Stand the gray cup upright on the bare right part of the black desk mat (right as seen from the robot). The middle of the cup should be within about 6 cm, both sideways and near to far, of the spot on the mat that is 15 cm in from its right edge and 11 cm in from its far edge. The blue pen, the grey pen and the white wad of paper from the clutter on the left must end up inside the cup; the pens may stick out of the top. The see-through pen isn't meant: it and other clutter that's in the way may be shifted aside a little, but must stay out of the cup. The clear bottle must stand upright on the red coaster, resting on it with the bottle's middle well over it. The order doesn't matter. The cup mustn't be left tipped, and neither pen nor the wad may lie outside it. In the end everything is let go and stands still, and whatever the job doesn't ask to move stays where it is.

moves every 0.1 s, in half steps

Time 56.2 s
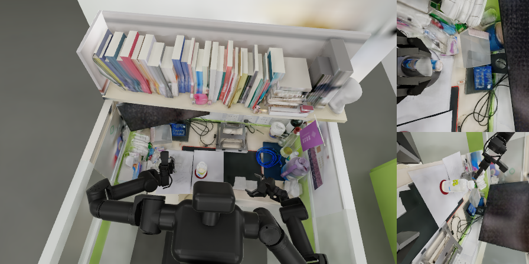C562 R577809336426542552558500582105e620764224 L458830373500572569600500501035e390756294

L502512500
L502510500500502500490
L502510500
L502506500
hold
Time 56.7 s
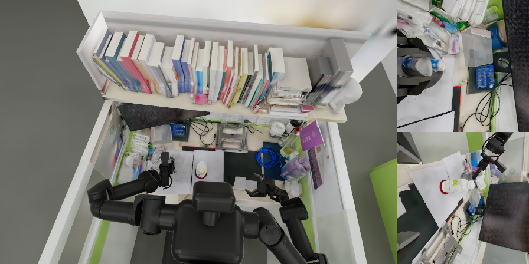C562 R577809336426542552558500582105e620764224 L458832373500572569600500500035e391757294

hold
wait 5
L500500500500500500514
L500500500500500500509
L500500500500500500507
hold
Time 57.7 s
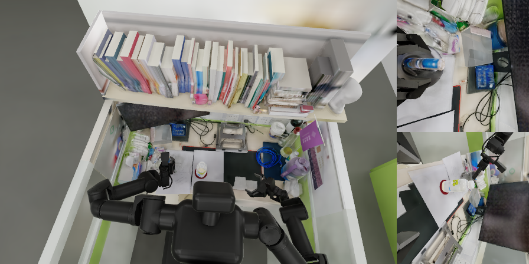C562 R577809336426542552558500582105e620764224 L458832373500572569600500500043e391757294

hold
hold
hold
hold
L500492500502502500500
L500484500
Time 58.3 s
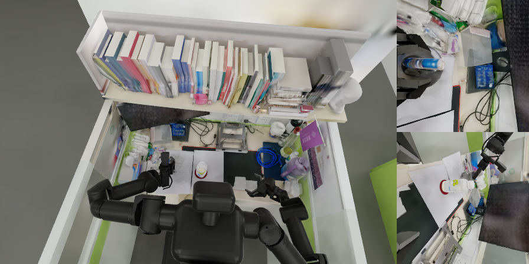C562 R577809336426542552558500582105e620764224 L458831373501572570600500499043e391757294

L500478502506504500515
L500476504508506500515
L500488502508506500526
L500498502508506500519
L500508500504504500528
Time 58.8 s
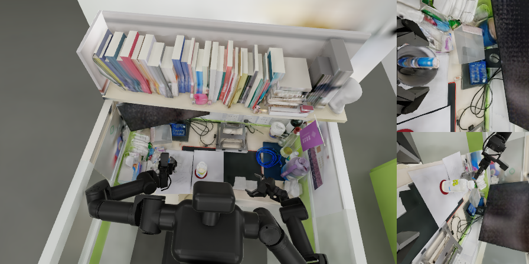C562 R577809336426542552558500582105e620764224 L459828374504567574600500494075e390754293

L496510502504504500519
L498506502504504498511
L498508500502502500514
L498506502504502500512
L500506502502502500513
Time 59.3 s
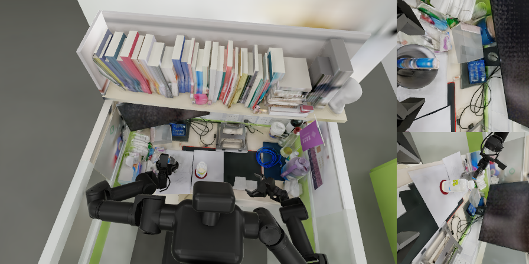C562 R577809336426542552558500582105e620764224 L458830374506564576600500491101e390755293

L500506500500502500507
hold
hold
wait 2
L502504502
L502508504
